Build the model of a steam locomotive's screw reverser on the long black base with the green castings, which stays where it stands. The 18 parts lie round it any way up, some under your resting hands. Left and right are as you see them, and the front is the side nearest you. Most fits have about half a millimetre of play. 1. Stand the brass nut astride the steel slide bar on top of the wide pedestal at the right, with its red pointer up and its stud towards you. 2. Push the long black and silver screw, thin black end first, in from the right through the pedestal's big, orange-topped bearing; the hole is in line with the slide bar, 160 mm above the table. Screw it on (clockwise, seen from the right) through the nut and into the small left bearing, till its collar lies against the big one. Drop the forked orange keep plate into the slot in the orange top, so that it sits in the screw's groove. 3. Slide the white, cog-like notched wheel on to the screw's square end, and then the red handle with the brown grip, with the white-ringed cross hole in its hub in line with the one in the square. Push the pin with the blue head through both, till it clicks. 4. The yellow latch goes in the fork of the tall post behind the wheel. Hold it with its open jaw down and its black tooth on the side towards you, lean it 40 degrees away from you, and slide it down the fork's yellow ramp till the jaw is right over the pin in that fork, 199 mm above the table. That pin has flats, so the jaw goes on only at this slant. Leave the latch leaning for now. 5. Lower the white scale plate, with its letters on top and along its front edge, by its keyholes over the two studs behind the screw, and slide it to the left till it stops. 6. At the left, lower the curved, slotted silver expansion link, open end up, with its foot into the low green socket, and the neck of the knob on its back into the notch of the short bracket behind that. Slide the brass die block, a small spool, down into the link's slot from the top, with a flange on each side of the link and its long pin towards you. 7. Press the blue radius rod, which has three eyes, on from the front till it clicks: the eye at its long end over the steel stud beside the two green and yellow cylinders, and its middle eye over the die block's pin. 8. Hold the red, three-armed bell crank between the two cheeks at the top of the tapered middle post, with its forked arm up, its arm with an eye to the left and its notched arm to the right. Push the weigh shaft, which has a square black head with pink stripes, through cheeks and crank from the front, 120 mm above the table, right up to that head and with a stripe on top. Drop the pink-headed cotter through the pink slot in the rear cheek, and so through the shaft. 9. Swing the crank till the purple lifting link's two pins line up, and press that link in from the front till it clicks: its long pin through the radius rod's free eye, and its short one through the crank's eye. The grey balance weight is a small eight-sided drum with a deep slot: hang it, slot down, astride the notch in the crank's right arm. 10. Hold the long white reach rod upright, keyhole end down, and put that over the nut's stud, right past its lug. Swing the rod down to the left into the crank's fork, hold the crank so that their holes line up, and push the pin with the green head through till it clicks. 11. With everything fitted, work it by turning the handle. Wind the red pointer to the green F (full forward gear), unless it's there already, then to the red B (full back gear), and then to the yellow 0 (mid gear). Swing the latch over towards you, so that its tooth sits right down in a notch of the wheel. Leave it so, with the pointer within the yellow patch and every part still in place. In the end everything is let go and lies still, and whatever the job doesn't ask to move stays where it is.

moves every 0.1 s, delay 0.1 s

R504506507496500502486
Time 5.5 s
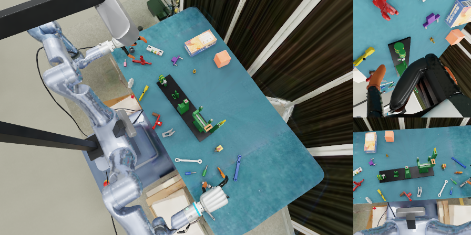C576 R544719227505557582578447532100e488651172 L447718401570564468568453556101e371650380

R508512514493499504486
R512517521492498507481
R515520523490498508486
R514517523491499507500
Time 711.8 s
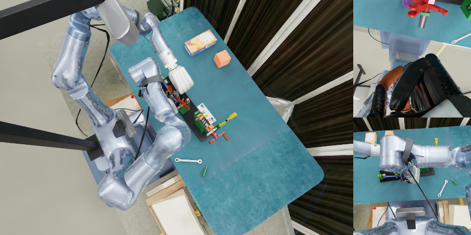C576 R492693321543547577535570438037e499621267 L496695325456581462568503427032e435607363

hold
R500501501500500500493
R500501502500500500493
R500500501500499500465
R500500500500499500467
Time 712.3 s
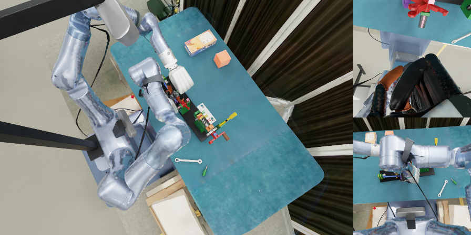C576 R492694322543547577535570438033e499621268 L496695325456581462568503427032e435607363

R500500500500500500474
R500500500500500500474
R500499500500500500474
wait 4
L500500500500501500514
L500500500500501500512
L499500500500500500509
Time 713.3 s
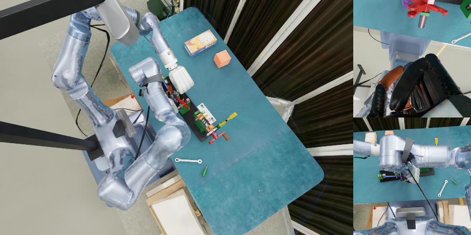C576 R493694322543547577535570438031e499621268 L496695325455581462568503426033e435607363

hold
hold
hold
hold
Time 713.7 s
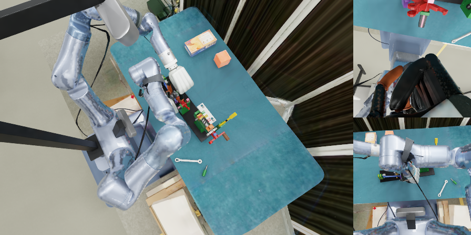C576 R492694322543547577535570438030e499621268 L496695325455581462568503426033e435607363

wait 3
L506484505
L511468510
L510476508
L503493503
L499501500
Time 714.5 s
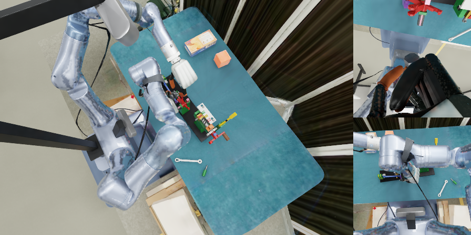C576 R492694322543547577535570438030e499621268 L499687327456581462568502427034e434605362

hold
hold
L494497508500499499500
L489493516499497499500
L485490525499492498500
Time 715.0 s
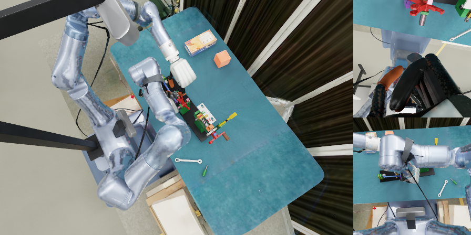C576 R492694322543547577535570438030e499621268 L497686329457581461569502427034e432604362

L483489528499489496500
L486489524498490496500
R504506502502501499490 L485489524498490496500
R507512504504502498490 L483488526498489496500
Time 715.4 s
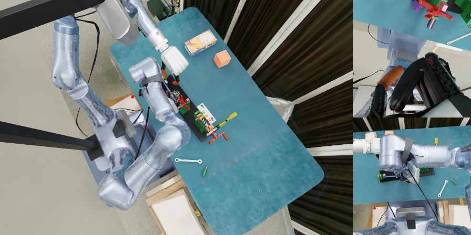C576 R493694322543547577535570438030e499621267 L491682339466583455577497436034e422600365

R508513504504502498490 L484488526498488497500
R510516505506503497490 L484488526498488496500
R513520506508505496490 L482488528498488495500
R511521506507504496490 L483488526498489496500
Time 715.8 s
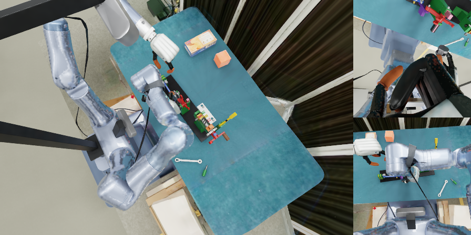C576 R497699324549538578535574442030e502624266 L484678350479583449586491450034e411597366

R512523506507503496490 L484488526498489496500
R515525506508504495490 L483487528499488495500
R515524505507504495490 L483489526499489496500
R511524500504502498490 L484488525498489496500
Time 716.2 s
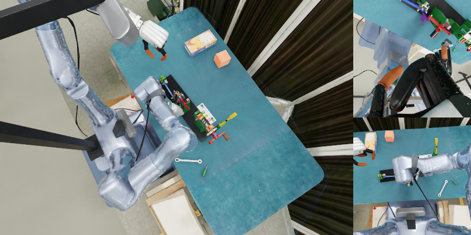C576 R503708326557525578537577448030e505629265 L477673361492583445592485464034e402595365

R511525493502500499490 L483488527498488495500
R511523491 L483489527498489496500
R507517493 L485490523498491497500
R504511495 L488491520499493497500
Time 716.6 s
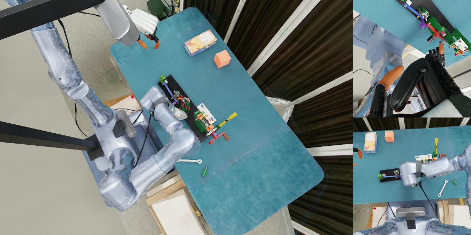C576 R508717324558522578538578450030e508635263 L470669372505581442596479479034e397595364

R502509495 L490493516500494497500
R502507496 L492494513500495498500
R501506497 L494495510499496499500
R501504499 L495496509
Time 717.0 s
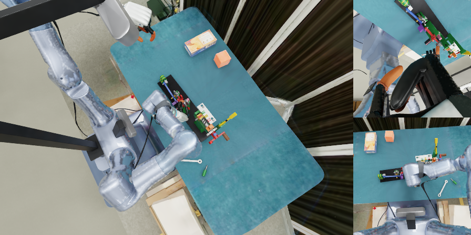C576 R509720322558522578538578450030e509636262 L466666378512581442596476487034e395594364

R500502500 L496496508
L497497507500499499500
L497498506
L496498506
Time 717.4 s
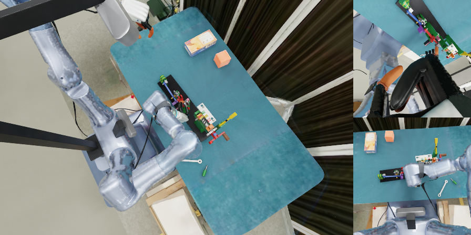C576 R509721322558522578538578450030e509637261 L464665381514581443596475488034e395595364

L496498506500499499500
L498499504
hold
hold
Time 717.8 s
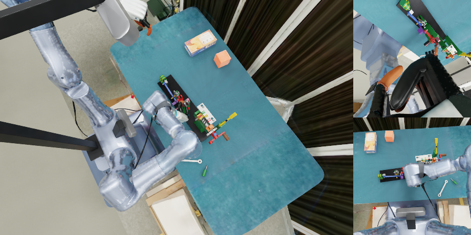C576 R509721322558522578538578450030e509637261 L463664382515581443596474489034e395595365

hold
L506509494497498500500
L511518488495497500500
L514524482491496501500
L516525481488494500500
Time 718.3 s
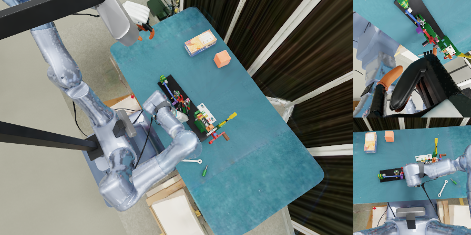C576 R509721322558522578538578450030e509637261 L466669379517578440596474494034e396596366

L513521484489495500500
L512521484488494500496
L515524483487493500500
L512523483488494500500
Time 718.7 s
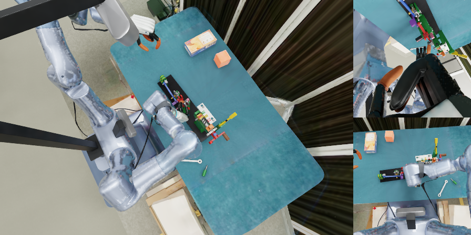C576 R509721322558522578538578450030e509637261 L472678373523567430596473506034e400601371

L513523483488494500500
L515525482486493500500
L513522483488494500500
L512522483488494500500
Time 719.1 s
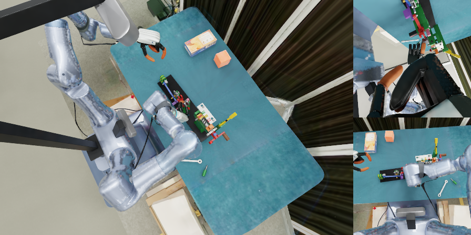C576 R509721322558522578538578450030e509637261 L477688366530555422595475519034e405609377

L515525482487493500500
L513522483488495500500
L513521482487495500500
L515525482487493500500
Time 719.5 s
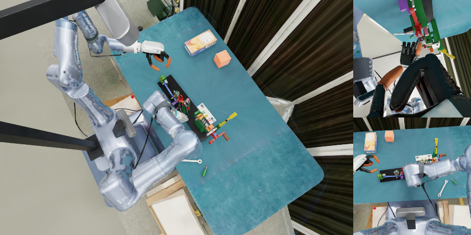C576 R509721322558522578538578450030e509637261 L483697360537541417593480531034e410621383

L512522483488494500500
L512522482488494500500
L515525481487493500500
L513522483488494500500
